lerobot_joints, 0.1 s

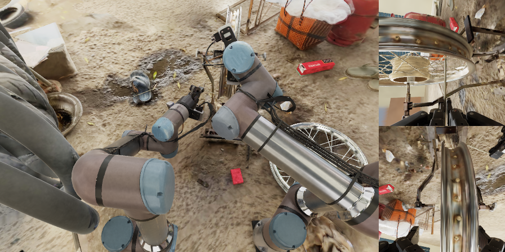R joints -41 -80 -95 -64 47 46, 568 -128 518, 77 -16 -62, 17 98 -4, 88. L joints -98 -100 -129 34 68 -86, 560 -8 330, 84 -48 -24, -23 9 -97, 5. Camera -106 49 1092, 53 -1 -85, -1 -100 0
{"right_j1.pos": -41.0, "right_j2.pos": -79.7, "right_j3.pos": -94.5, "right_j4.pos": -64.0, "right_j5.pos": 47.2, "right_j6.pos": 45.6, "right_grip.pos": 100, "left_j1.pos": -97.6, "left_j2.pos": -100.1, "left_j3.pos": -128.9, "left_j4.pos": 33.5, "left_j5.pos": 67.9, "left_j6.pos": -85.6, "left_grip.pos": 6}

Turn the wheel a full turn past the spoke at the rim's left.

{"right_j1.pos": -46.2, "right_j2.pos": -86.5, "right_j3.pos": -85.1, "right_j4.pos": -58.2, "right_j5.pos": 46.7, "right_j6.pos": 37.0, "right_grip.pos": 100, "left_j1.pos": -97.6, "left_j2.pos": -100.1, "left_j3.pos": -128.9, "left_j4.pos": 33.5, "left_j5.pos": 67.9, "left_j6.pos": -85.6, "left_grip.pos": 0}
